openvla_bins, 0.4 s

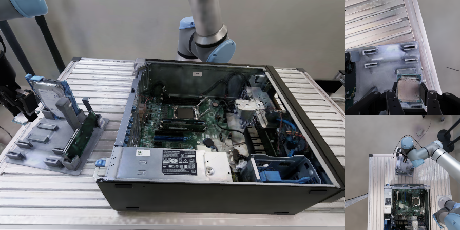R -402 -1 485, -6 69 72, -96 -24 16, 45. Camera 476, 6 -69 -72

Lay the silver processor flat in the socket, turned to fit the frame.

137 103 102 127 140 141 15
